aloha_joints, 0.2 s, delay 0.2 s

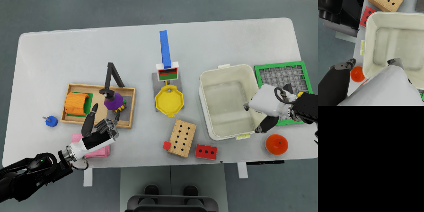R joints 122 -62 -51 105 -91 12 14, 341 -262 132, -18 9 -98, 95 28 -15, 60, tips 42 85 228, 50 164 224, 11 109 168, -6 123 161, -22 138 155. L joints -33 56 -3 -94 -104 -20 36, 383 205 109, 96 -26 12, -25 -96 -11, 62, tips -48 82 231, -58 163 227, -16 105 170, 1 120 164, 17 134 159. Camera 160 -10 869, 29 5 -96, 1 -100 -5
[-0.572, 0.983, -0.057, -1.646, -1.808, -0.356, 0.635, 0.66, -0.048, 0.082, 0.231, -0.058, 0.163, 0.227, -0.016, 0.105, 0.170, 0.001, 0.120, 0.164, 0.017, 0.134, 0.159, 2.131, -1.080, -0.890, 1.838, -1.587, 0.203, 0.251, 0.63, 0.042, 0.085, 0.228, 0.050, 0.164, 0.224, 0.011, 0.109, 0.168, -0.006, 0.123, 0.161, -0.022, 0.138, 0.155]

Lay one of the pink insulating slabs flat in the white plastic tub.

[-0.529, 1.055, -0.069, -1.680, -1.489, -0.457, 0.502, 0.91, -0.058, 0.071, 0.231, -0.067, 0.172, 0.221, -0.016, 0.105, 0.170, 0.001, 0.120, 0.164, 0.017, 0.134, 0.159, 2.131, -1.080, -0.890, 1.838, -1.587, 0.203, 0.251, 0.63, 0.042, 0.084, 0.228, 0.050, 0.164, 0.224, 0.011, 0.109, 0.168, -0.006, 0.123, 0.161, -0.022, 0.138, 0.155]
